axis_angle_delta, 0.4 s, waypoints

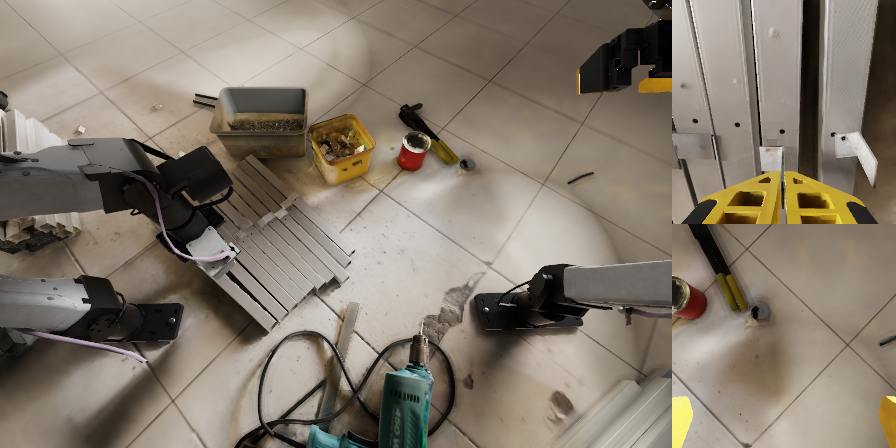R 272 -438 311, 49 1 -87, 2 -100 -1, 94. L 135 240 61, 2 -1 -100, -73 68 -2, 0. Camera -82 -4 559, 47 -2 -88, -3 -100 1

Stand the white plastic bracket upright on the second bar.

right position: 0.0 0.0 0.0
left position: 0.4 0.8 0.4; rotation: -0.82 -0.47 -0.32 1.5; gripper: 0.0
